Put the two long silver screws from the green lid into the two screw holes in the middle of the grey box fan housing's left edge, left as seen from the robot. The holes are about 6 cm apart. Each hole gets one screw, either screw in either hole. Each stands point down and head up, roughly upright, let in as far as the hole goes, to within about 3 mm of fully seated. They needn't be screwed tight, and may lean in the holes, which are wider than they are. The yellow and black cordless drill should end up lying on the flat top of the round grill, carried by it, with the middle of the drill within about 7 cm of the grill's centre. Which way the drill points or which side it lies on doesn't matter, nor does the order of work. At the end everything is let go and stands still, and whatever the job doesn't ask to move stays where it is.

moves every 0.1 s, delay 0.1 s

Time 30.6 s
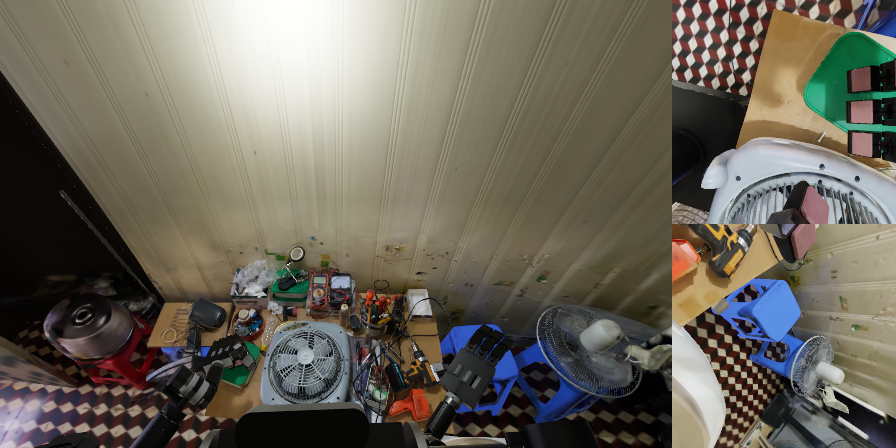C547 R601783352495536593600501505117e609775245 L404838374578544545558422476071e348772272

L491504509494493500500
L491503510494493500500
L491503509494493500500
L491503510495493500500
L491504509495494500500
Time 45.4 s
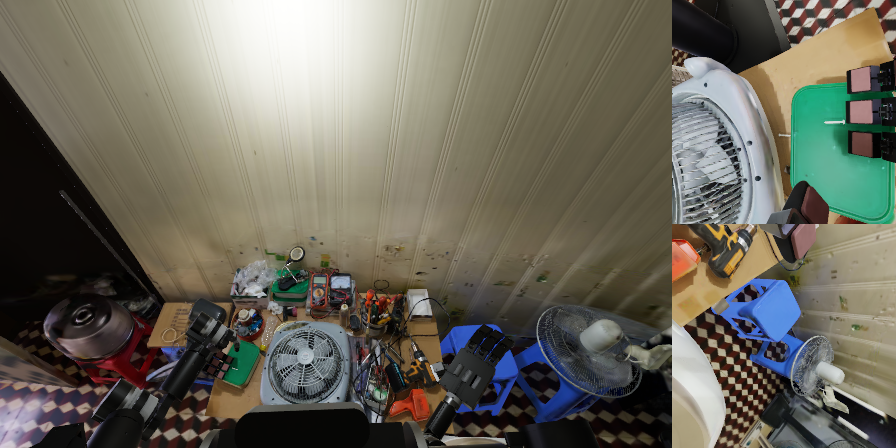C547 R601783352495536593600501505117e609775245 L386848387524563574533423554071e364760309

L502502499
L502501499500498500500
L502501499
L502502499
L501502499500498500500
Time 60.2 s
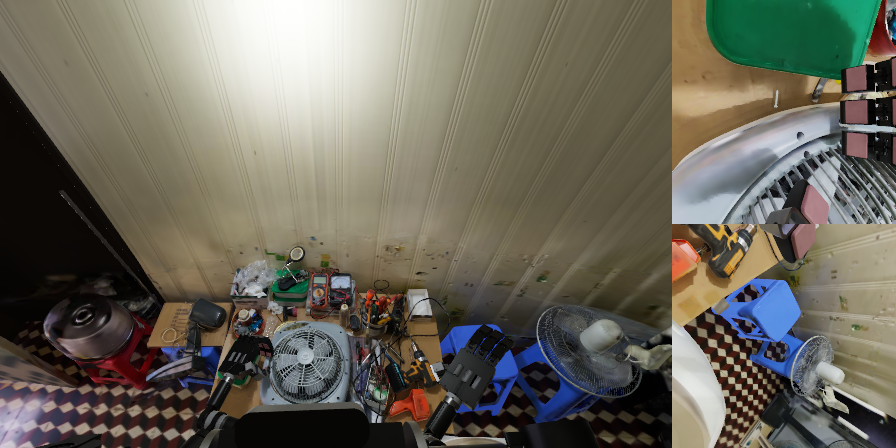C547 R601783352495536593600501505117e609775245 L422851380596517520527444422064e369777266

L498497498496501503500
L498497498496501502500
L498498499
L498498500
L498498501
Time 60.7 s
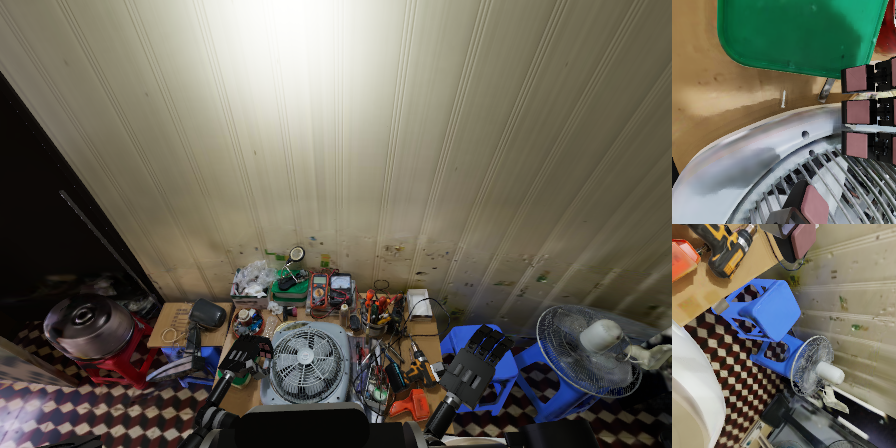C547 R601783352495536593600501505117e609775245 L422851379596520518527441424064e368777264

L498498501
L499498500
hold
hold
hold
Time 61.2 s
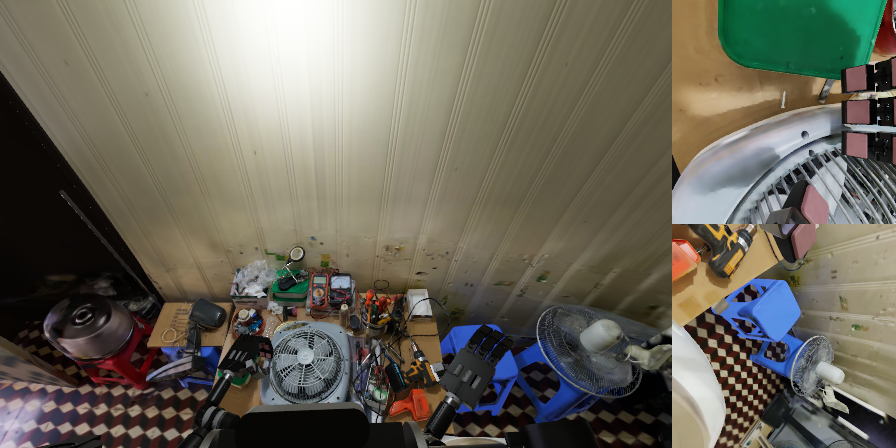C547 R601783352495536593600501505117e609775245 L421850379596520518527441424064e367777264

hold
hold
L500500500500500500510
L500500500500500500510
hold
hold
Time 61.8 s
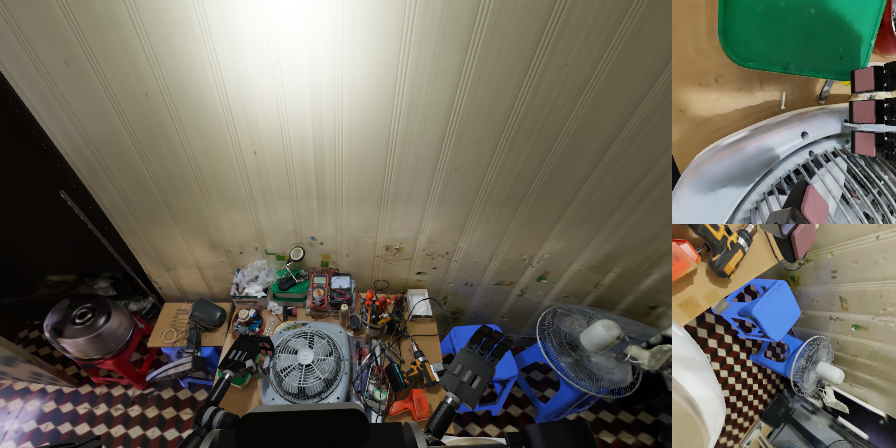C547 R601783352495536593600501505117e609775245 L421850379596521518527441424073e367777264

hold
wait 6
L499500498
L498500496
L498501495
L499501496
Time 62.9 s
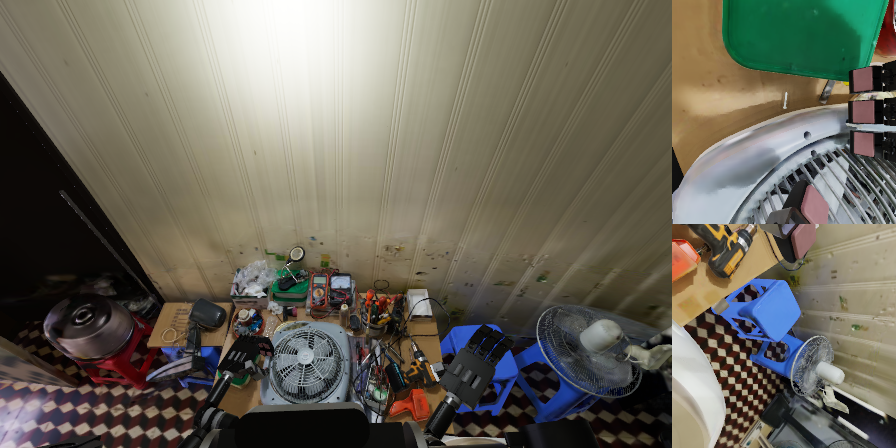C547 R601783352495536593600501505117e609775245 L421850378596520518527441424073e367777263

L499500496
L499500496
L499500497500500500506
L499500498500500500506
L499500498
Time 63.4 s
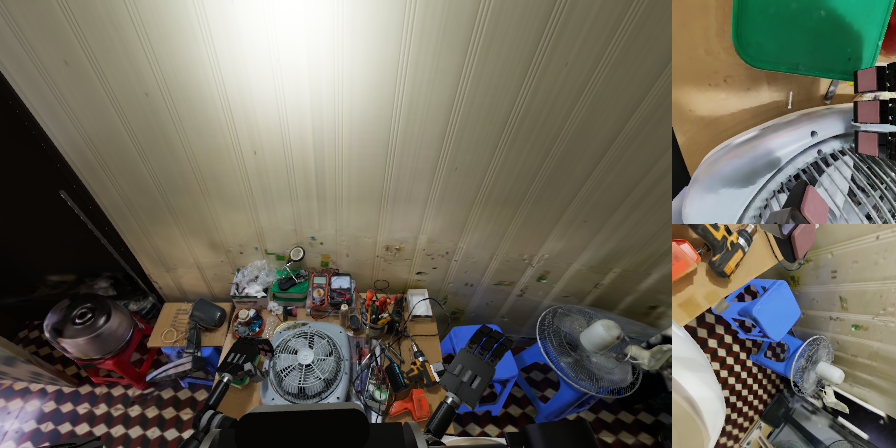C547 R601783352495536593600501505117e609775245 L421850376596520518527441424079e366777261

L499500497
L499500497
L499500498
L499500498
L499500498
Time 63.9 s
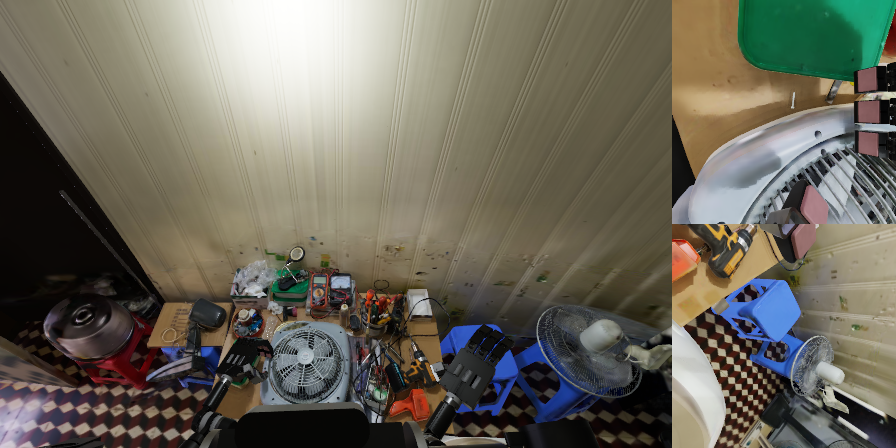C547 R601783352495536593600501505117e609775245 L420850375596520518527441424078e366777260

L499500498
L499500498
hold
L500501499500500500506
L500501498500500500506
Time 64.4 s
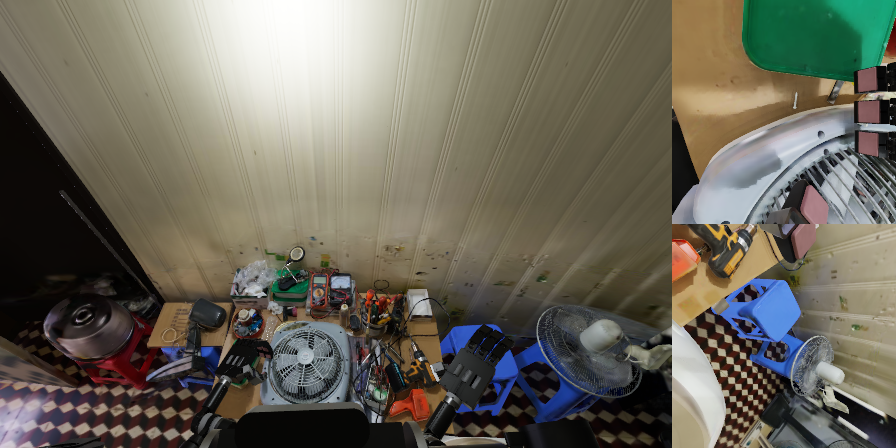C547 R601783352495536593600501505117e609775245 L420850374596520518527441424083e365777259

L499500497
Le495500500
hold
hold
hold
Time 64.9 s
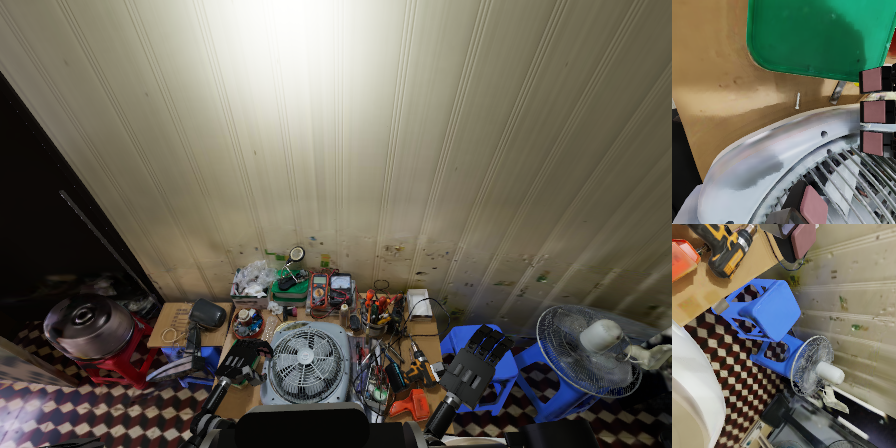C547 R601783352495536593600501505117e609775245 L420850373596521518527441424083e364777259

hold
hold
hold
L501500502
L501500504
L501500504
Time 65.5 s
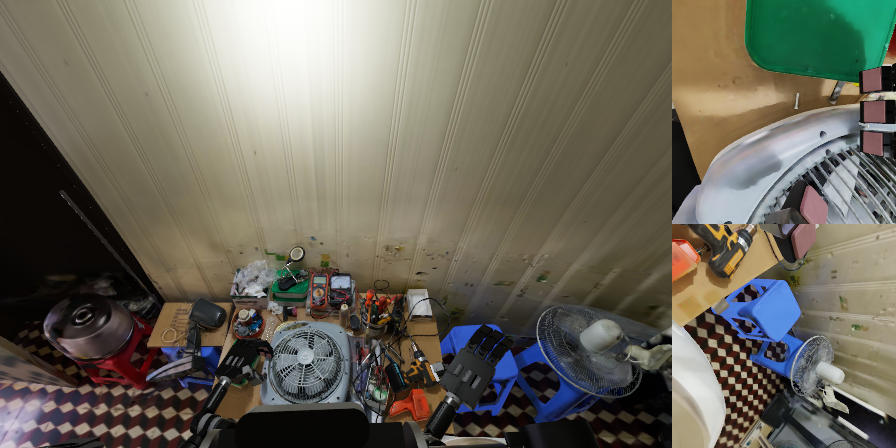C547 R601783352495536593600501505117e609775245 L420850374596521518527441424083e364777259

L501500504
L501500503
L501500503
hold
L500499501
